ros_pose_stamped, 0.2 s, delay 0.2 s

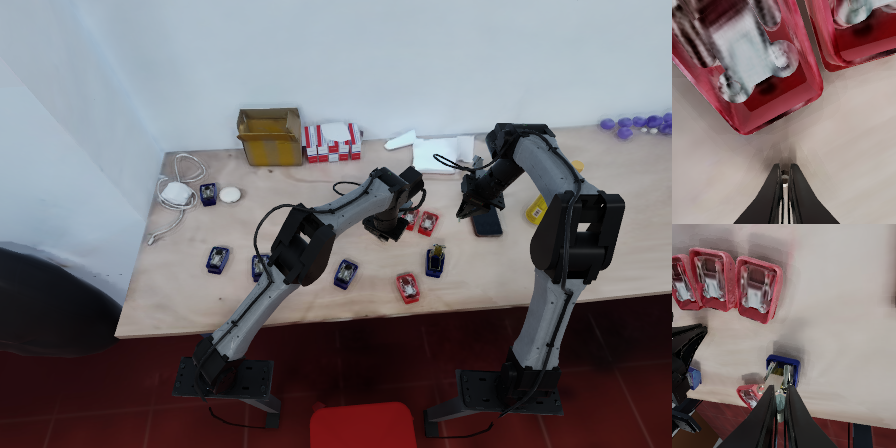R 391 -237 120, -10 36 -93, -19 -92 -33, 8. L 374 -52 15, 6 -6 -100, -51 -86 2, 7. Camera -111 48 849, 53 3 -85, 5 -100 -1
right_pose: {position: {x: 0.3910, y: -0.2370, z: 0.1198}, orientation: {x: -0.979, y: 0.082, z: 0.068, w: 0.176}}
right_gripper: {position: 0.0085}
left_pose: {position: {x: 0.3740, y: -0.0522, z: 0.0153}, orientation: {x: 0.963, y: -0.266, z: 0.036, w: 0.020}}
left_gripper: {position: 0.0069}

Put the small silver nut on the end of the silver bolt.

right_pose: {position: {x: 0.3910, y: -0.2370, z: 0.1197}, orientation: {x: -0.979, y: 0.082, z: 0.068, w: 0.176}}
right_gripper: {position: 0.0000}
left_pose: {position: {x: 0.3772, y: -0.0682, z: 0.0797}, orientation: {x: 0.945, y: -0.270, z: 0.179, w: 0.047}}
left_gripper: {position: 0.0000}
